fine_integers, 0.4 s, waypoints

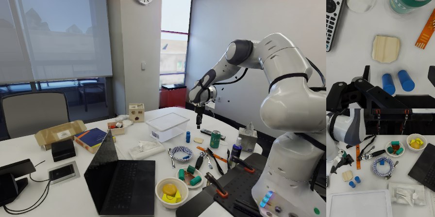R 590 -313 132, -9 -5 -99, -54 84 1, 87. Camera -69 565 673, 73 -58 -36, -61 -79 3
58989,-31302,13158,8469,-29175,360,8743

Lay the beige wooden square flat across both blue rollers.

59494,-32652,8612,6623,-30393,160,8780
